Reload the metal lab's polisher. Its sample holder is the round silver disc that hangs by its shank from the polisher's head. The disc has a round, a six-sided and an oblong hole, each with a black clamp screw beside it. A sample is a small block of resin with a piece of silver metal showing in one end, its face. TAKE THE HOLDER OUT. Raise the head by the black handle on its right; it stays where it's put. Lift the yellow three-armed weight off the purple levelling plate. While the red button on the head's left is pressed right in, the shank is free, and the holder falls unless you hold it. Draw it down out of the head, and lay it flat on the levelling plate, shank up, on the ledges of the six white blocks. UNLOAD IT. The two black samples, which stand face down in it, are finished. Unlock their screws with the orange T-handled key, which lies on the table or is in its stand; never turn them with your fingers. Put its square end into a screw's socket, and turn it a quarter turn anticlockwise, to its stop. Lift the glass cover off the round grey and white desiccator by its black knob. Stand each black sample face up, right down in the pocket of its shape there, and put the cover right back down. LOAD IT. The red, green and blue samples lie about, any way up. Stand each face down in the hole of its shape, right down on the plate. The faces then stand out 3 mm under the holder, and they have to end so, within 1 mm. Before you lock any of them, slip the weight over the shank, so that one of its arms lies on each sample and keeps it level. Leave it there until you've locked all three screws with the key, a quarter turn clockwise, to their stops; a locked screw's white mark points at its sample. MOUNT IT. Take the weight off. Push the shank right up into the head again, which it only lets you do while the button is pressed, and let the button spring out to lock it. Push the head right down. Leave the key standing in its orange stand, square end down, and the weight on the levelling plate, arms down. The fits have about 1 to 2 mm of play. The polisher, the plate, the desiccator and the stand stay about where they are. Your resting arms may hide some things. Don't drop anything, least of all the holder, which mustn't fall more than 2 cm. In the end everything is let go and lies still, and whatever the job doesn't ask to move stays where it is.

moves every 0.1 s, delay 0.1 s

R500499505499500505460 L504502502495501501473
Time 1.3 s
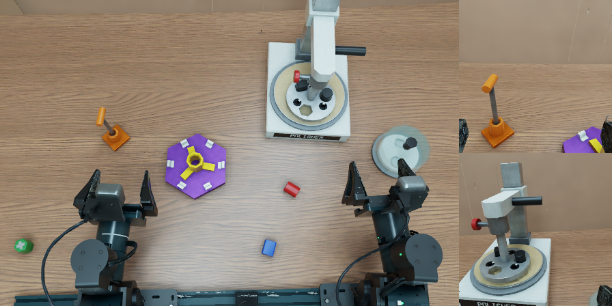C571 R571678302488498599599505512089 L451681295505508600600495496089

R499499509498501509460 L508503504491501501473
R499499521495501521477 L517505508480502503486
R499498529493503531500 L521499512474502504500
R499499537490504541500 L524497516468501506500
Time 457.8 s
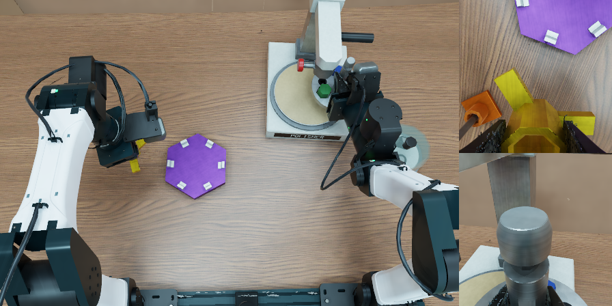C571 R561686355481518597598499520018 L456689312518598507527502404036

L568528497495527501490
L565533498494527501490
L550535500495521501490
L538533502497516501490
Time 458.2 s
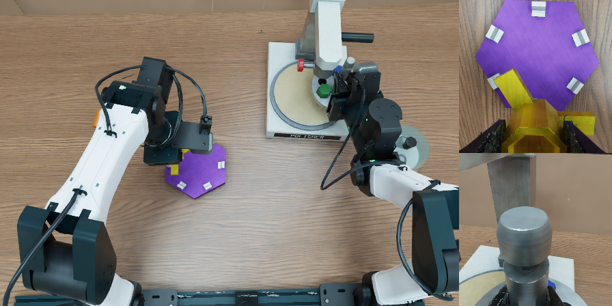C571 R561686355481518596598499520018 L477696312519598499498500400036

L521532502498509501490
L510534499497506501490
L503533495496503502490
L500533489493502502490
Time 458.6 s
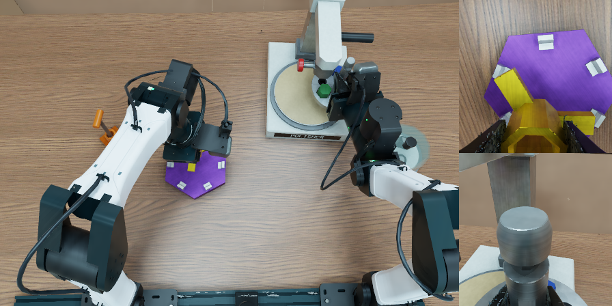C571 R561686355481518596598499520018 L482701315520598502491504400036

L500527489493502502490
L501522490494502502490
L501519491495502502490
L501519491495502502490
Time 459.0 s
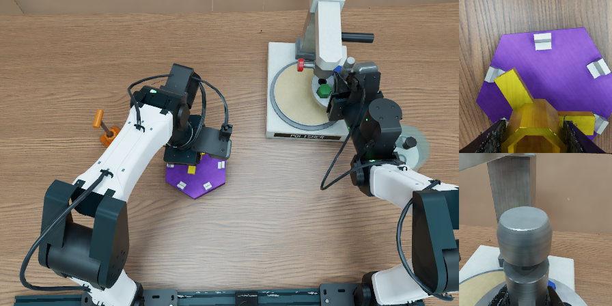C571 R561686355481518596598499520018 L482703315520598501491503400036

L501519490494502502490
L501518490494502502490
L501518490494502502490
L501518490494502502490
L501518490494502502490
L501518490494502502490
L501516491495501502490
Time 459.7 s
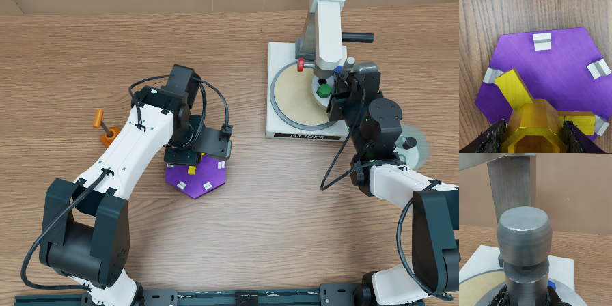C571 R561686355481518596598499520018 L482705314519598498490500400036

L500510495
L500504499
hold
hold
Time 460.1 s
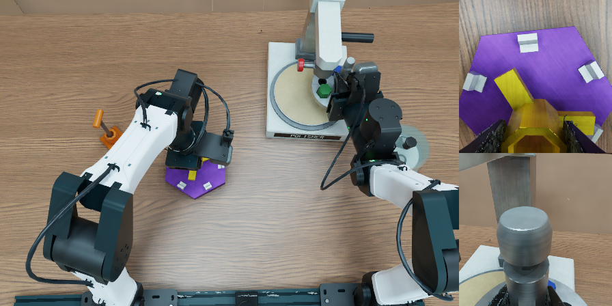C571 R561686355481518596598499520018 L482707313518598496489497401036

L500504500
L500507499501500500490
L500508498
L500508498
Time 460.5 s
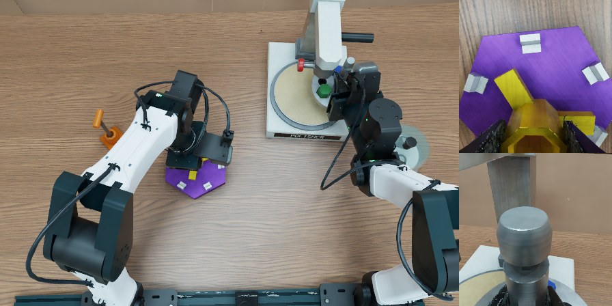C571 R561686355481518596598499520018 L482709313519598497489499401036

L500507499
L500507500501500500490
L500509499
L500510498
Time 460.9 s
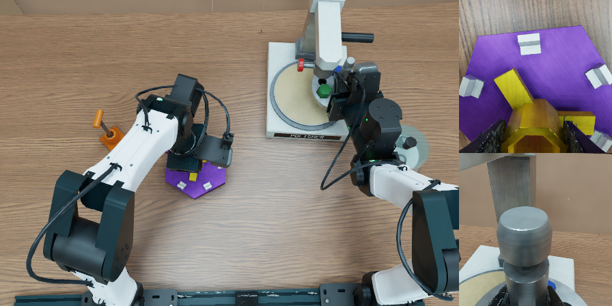C571 R561686355481518596598499520018 L482711313519598498489500401036

L499509498501500500490
L499506498
L500500500
hold
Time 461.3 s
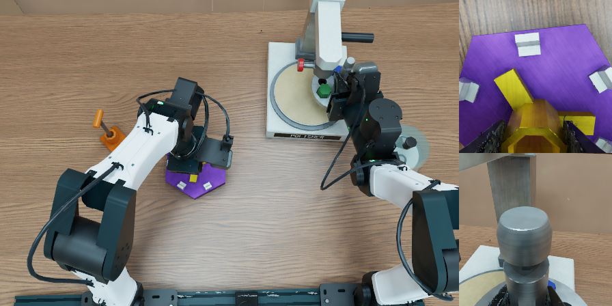C571 R561686355481518596598499520018 L482713313519598498489501401036

hold
hold
L500500500500500500517
L500500500500500500517
L500500500500500500515
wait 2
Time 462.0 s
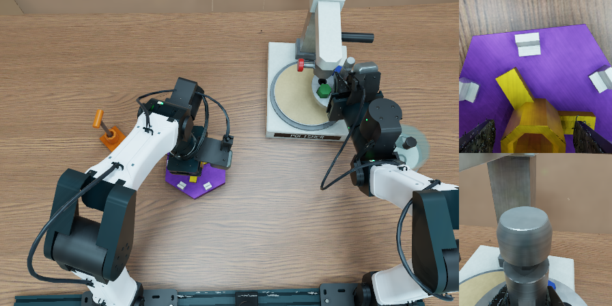C571 R561686355481518596598499520018 L482713313519598498489501401051

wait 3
L502485505503500499500
L503469509506500498500
L505453512506500496500
L507441514507500494500
L517434523506500485500
L524434529504500477500
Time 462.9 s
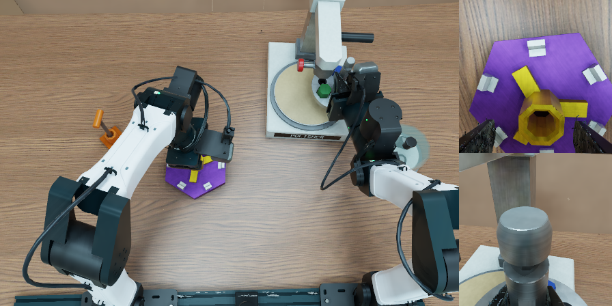C571 R561686355481518596598499520018 L485700315523597499489502401051

L536438539501500466460
L544448544496500458460
L551456546492501452468
L554453545490502449487
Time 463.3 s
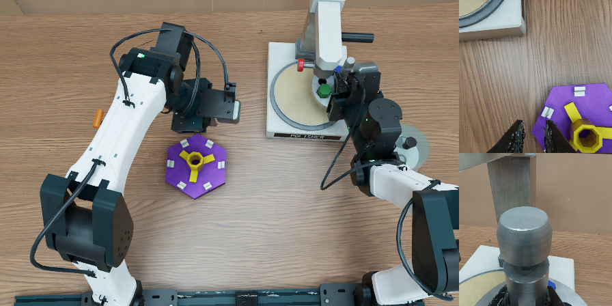C571 R561686355481518596598499520018 L496683331556583501491507401001

L555446544490501447500
L554441543490501445500
L551449536489501450500
L546459527485502457500
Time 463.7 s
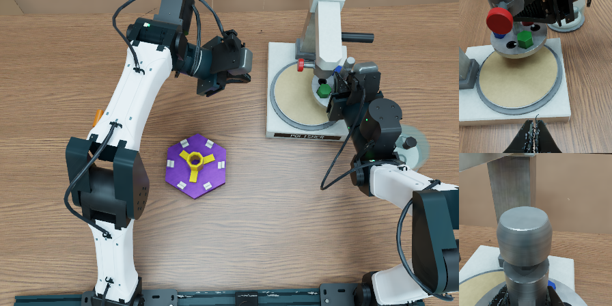C571 R561686355481518596598499520018 L513671349590543500494514401000

L538481511481502470500
L535506495474504482500
L525527489472503493500
L517530492476501499500
